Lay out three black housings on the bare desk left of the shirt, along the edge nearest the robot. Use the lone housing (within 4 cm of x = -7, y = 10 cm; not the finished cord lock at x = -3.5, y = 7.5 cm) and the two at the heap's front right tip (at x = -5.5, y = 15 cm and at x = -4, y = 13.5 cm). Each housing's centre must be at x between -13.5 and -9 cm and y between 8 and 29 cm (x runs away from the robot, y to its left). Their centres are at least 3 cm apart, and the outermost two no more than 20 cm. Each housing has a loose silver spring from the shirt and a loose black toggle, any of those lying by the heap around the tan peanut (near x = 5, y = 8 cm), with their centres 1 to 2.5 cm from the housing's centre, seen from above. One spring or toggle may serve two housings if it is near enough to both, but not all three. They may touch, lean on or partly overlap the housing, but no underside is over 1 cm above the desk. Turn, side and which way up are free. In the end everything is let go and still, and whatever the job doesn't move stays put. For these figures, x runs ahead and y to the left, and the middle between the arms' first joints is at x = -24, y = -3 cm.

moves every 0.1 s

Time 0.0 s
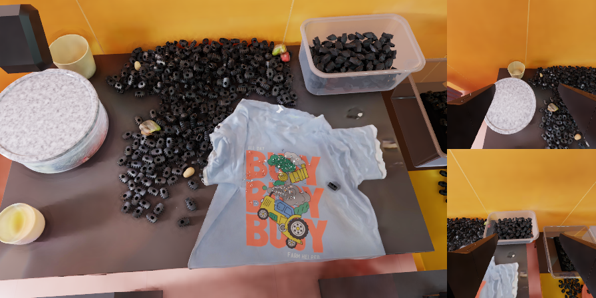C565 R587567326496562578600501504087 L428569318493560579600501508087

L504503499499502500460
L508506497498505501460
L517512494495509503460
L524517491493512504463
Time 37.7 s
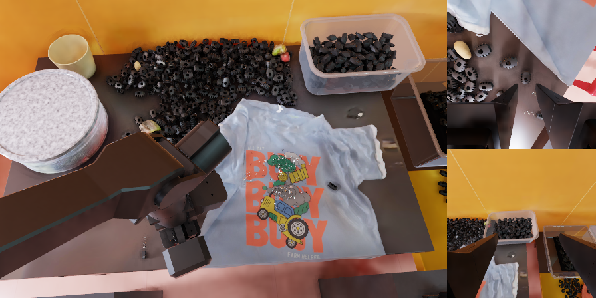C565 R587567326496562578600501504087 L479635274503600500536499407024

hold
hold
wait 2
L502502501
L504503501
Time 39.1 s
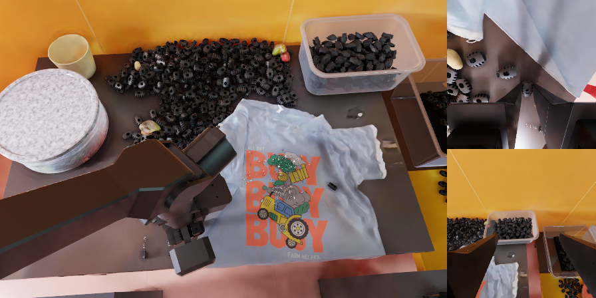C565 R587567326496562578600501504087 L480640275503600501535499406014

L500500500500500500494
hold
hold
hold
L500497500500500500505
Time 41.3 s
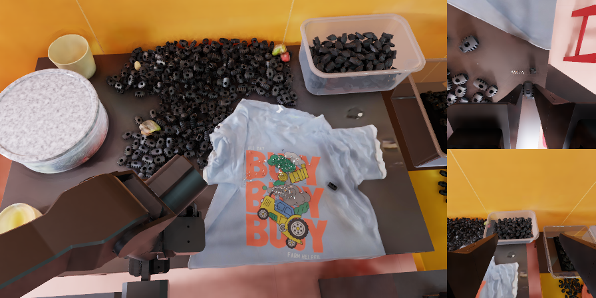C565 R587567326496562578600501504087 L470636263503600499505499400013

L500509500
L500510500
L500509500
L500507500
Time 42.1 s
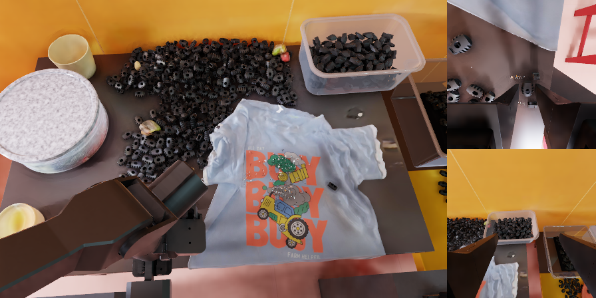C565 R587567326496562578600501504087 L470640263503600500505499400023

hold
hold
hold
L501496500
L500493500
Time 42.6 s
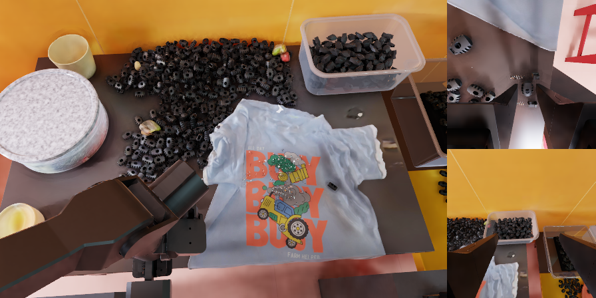C565 R587567326496562578600501504087 L471639263503600499505499400025

L500489503500496499500
L499486505500492499500
L498487512500479500500
L496490517500468500500
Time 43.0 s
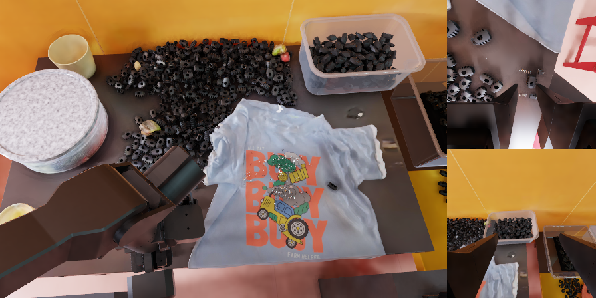C565 R587567326496562578600501504087 L470634266503600500524499403025

L496496523500458499500
L495500526500455499500
L495501524499457499500
L496502522499460500500
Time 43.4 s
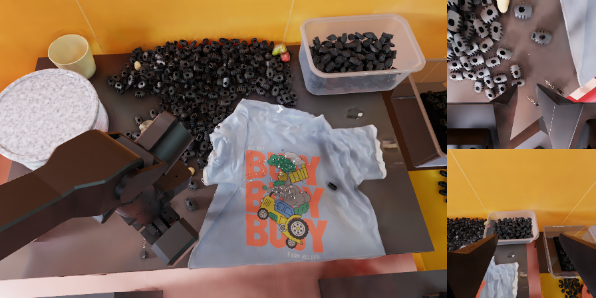C565 R587567326496562578600501504087 L468634276503600502575500434025

L497502515500472500500
L498501510500483500500
L499500505500494500500
hold
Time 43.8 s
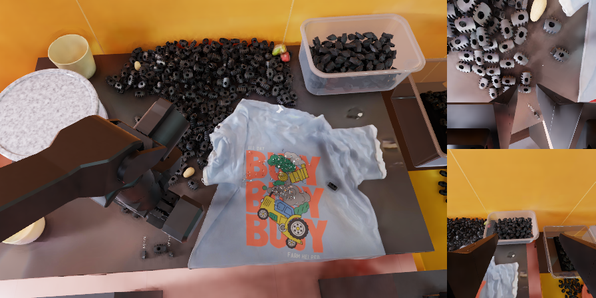C565 R587567326496562578600501504087 L468635280502600503587500451025

hold
hold
L501502501
L502503503
L502506504
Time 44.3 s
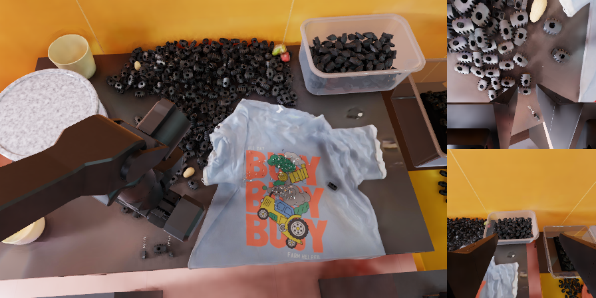C565 R587567326496562578600501504087 L468636280502600502587500451025

L502508504
L501510502
L500510501
L500508500
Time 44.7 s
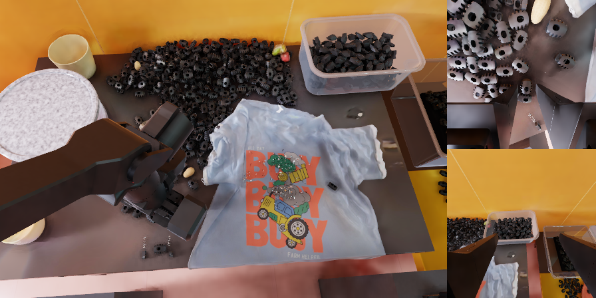C565 R587567326496562578600501504087 L469639281502600502587500451025

L500505500
L500503500500500500484
L500501500500500500484
L500500500500500500495
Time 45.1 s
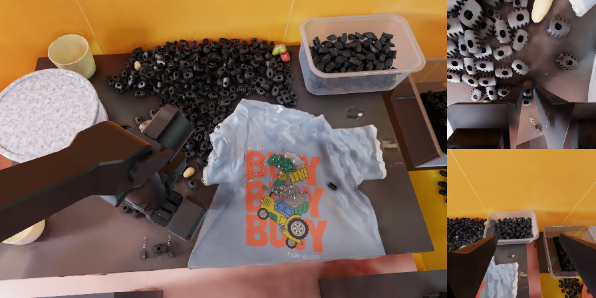C565 R587567326496562578600501504087 L468640281502600502587500451013

hold
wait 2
L500497500500500500505
L500493500
L500488500
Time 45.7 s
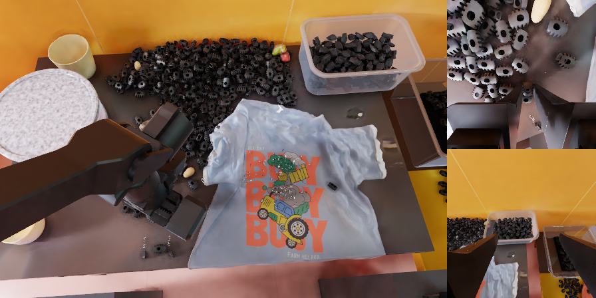C565 R587567326496562578600501504087 L468639281502600502587500451013

L500485501
L500487501
L500490500
L500494500
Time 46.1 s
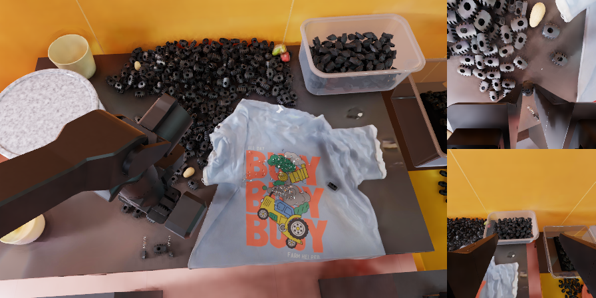C565 R587567326496562578600501504087 L468634281502600502587500451013

L500497501
hold
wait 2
L497500495500507500500
L495500491500514500500
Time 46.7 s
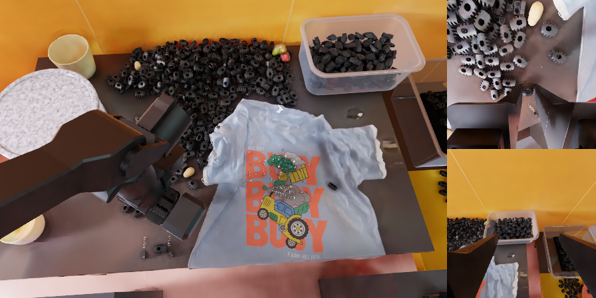C565 R587567326496562578600501504087 L468634280502600502584500446013

L491501482500527500500
L488501476500537501500
L486501472500543501500
L485500472501546501500
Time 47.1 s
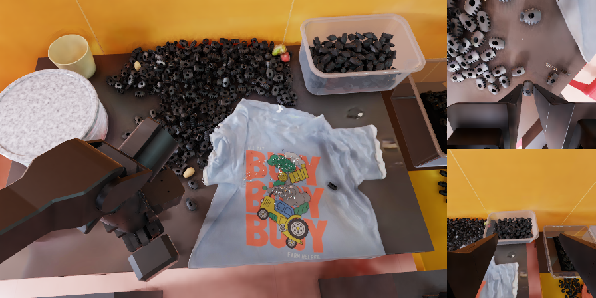C565 R587567326496562578600501504087 L463634271503600501547499412013

L487501475501541500500
L488502478500535500500
L493505486500522500500
L497507493500511500500
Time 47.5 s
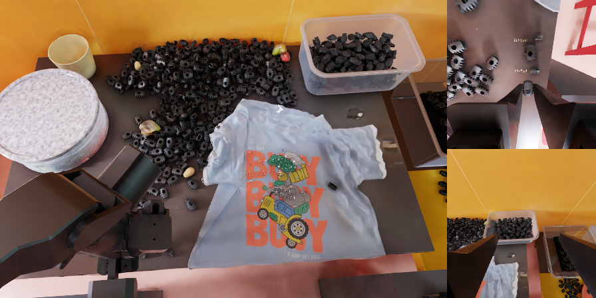C565 R587567326496562578600501504087 L459635263503600499506499400013

L499509498500503500500
L500510499
L500510499
L500509500
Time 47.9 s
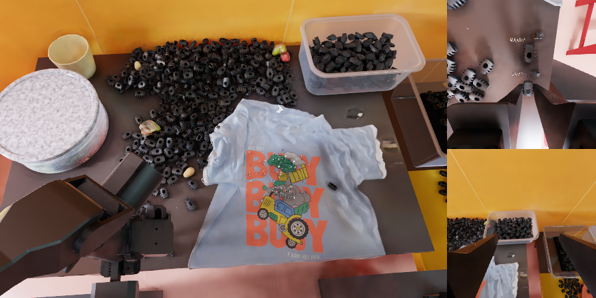C565 R587567326496562578600501504087 L459639263504600500505499400013

L500506500
L500504499
L500502500500500500514
L500501500500500500513
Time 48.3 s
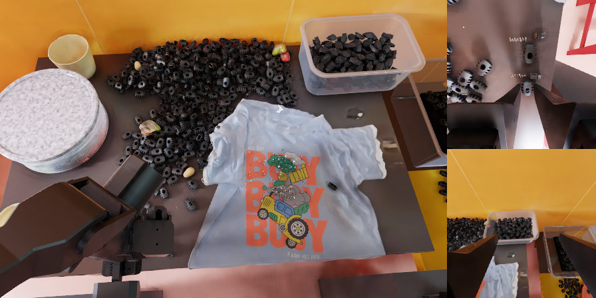C565 R587567326496562578600501504087 L459640263504600500505499400023

L499501500500500500508
L500500500
hold
hold
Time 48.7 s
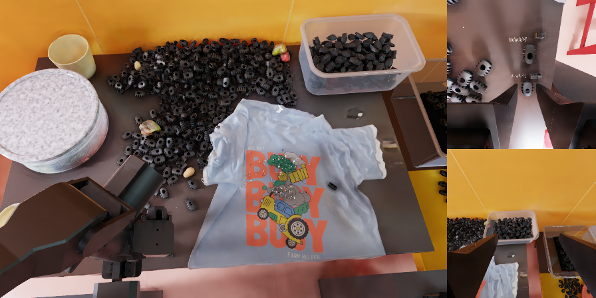C565 R587567326496562578600501504087 L459640263504600500505500400025

hold
hold
L500497500
L500494500
L501489504500505500500
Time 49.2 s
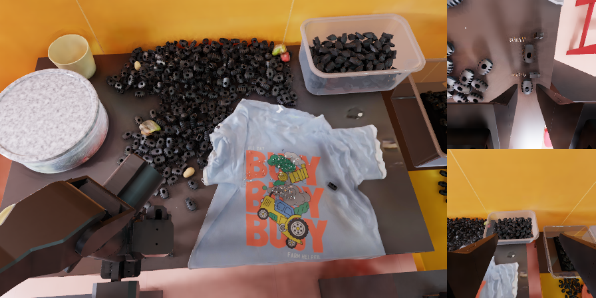C565 R587567326496562578600501504087 L459638263503600499504499400025

L502486507500510500500
L506487518501522500500
L509491526501532501500
L510496529501537501500
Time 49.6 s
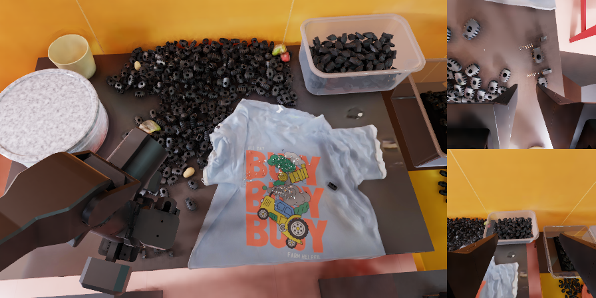C565 R587567326496562578600501504087 L462634270503600499471500404025

L509500529500537501500
L507501521500526500500
L504501512500515500500
L501500504500505500500
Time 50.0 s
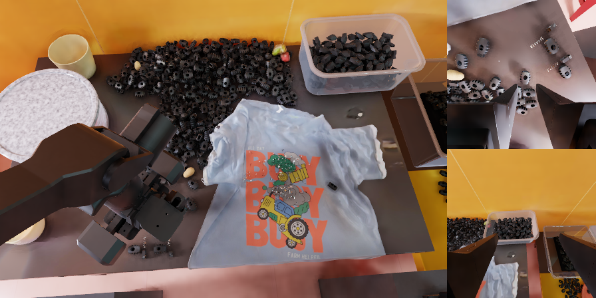C565 R587567326496562578600501504087 L464635277502600497443499418025

hold
hold
hold
hold
L502502499
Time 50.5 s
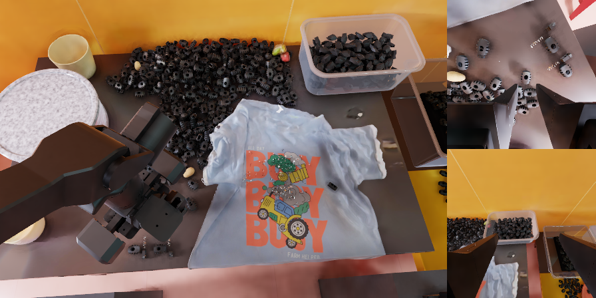C565 R587567326496562578600501504087 L464635277503600497442499419025

L504504498
L504507497
L503509497
L502510498
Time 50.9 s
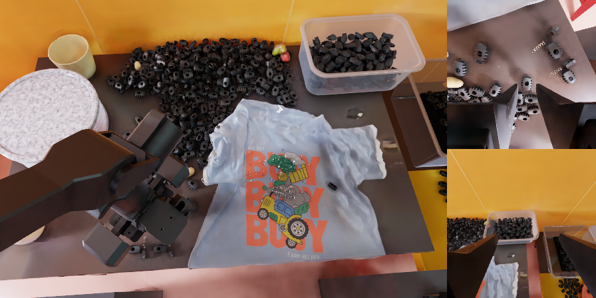C565 R587567326496562578600501504087 L465637277503600498442500419025

L500510499
L500508500
L500505500
L500502500500500500484
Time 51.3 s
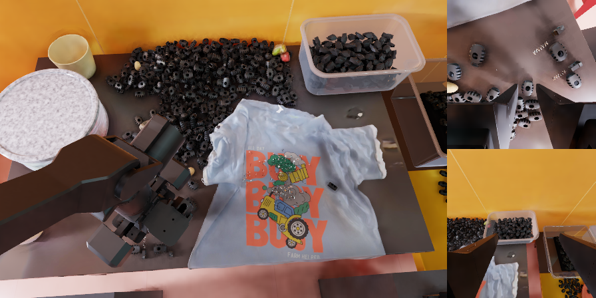C565 R587567326496562578600501504087 L465640277503600498442500419020

L499501499500500500484
L499501499500500500495
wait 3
L500497500500500500505
L500494500
